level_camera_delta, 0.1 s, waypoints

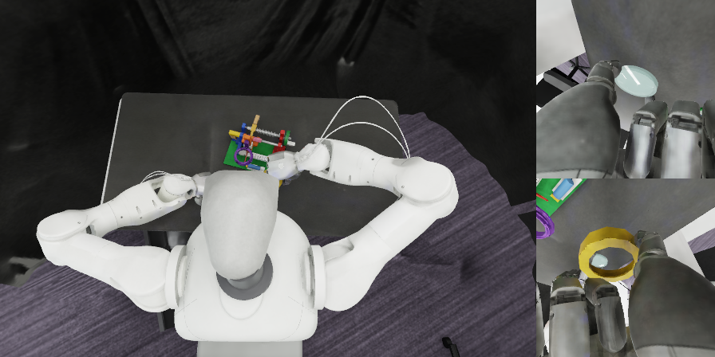R 30 1056 327, -20 97 11, 98 20 -1, 72, tips -49 -59 201, -46 -144 198, -17 -77 100, 3 -78 93, 23 -84 83. L -159 1182 281, 21 96 -19, 64 1 77, 56, tips -50 64 201, -50 131 201, -20 75 101, 1 77 96, 18 80 85. Camera 1240, 1 95 30, 100 -1 0

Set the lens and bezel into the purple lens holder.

R500500500500499500457t500501500i500501500 L505492510499499500491i500501500r500500500l500500500
